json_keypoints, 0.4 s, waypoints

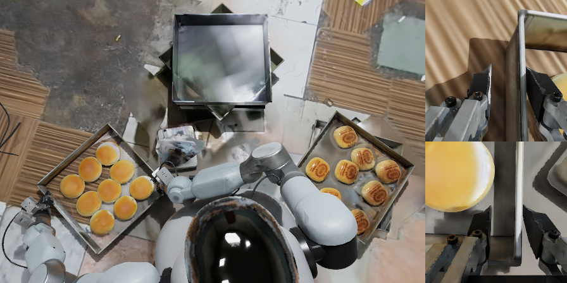R 302 197 48, 27 32 -91, 46 -87 -17, 30. L 398 692 49, 63 17 -76, 46 -87 18, 30. Camera 123 14 1481, 20 -6 -98, -29 -96 0
{"right": {"points": [270.2, 158.2, 157.1, 290.6, 218.4, 52.3, 313.9, 174.7, 43.8]}, "left": {"points": [322.6, 671.1, 139.8, 409.3, 670.3, 53.2, 386.6, 713.6, 44.3]}}

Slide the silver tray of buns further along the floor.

{"right": {"points": [275.0, 145.8, 209.6, 295.1, 206.6, 105.0, 318.8, 162.5, 96.2]}, "left": {"points": [318.6, 658.8, 197.9, 404.3, 658.4, 110.2, 381.2, 701.9, 101.7]}}
